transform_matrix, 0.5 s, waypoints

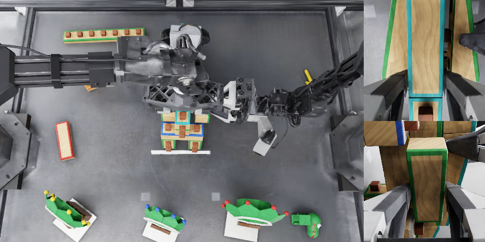R 100 -51 107, 4 100 -1, 13 0 99, 31. L 72 -5 142, 2 0 -100, -3 -100 0, 31. Camera -156 -1 806, 29 0 -96, 0 -100 0
right matrix: -0.991 0.128 0.036 0.100 0.037 0.005 0.999 -0.051 0.128 0.992 -0.010 0.107; gripper: 0.031
left matrix: 0.999 -0.033 0.020 0.072 -0.033 -0.999 0.002 -0.005 0.020 -0.002 -1.000 0.142; gripper: 0.031

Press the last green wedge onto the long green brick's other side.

right matrix: -0.991 0.130 0.027 0.099 0.027 -0.001 1.000 -0.046 0.130 0.992 -0.002 0.107; gripper: 0.000
left matrix: 0.999 -0.049 0.010 0.066 -0.049 -0.999 -0.022 -0.011 0.012 0.021 -1.000 0.144; gripper: 0.000
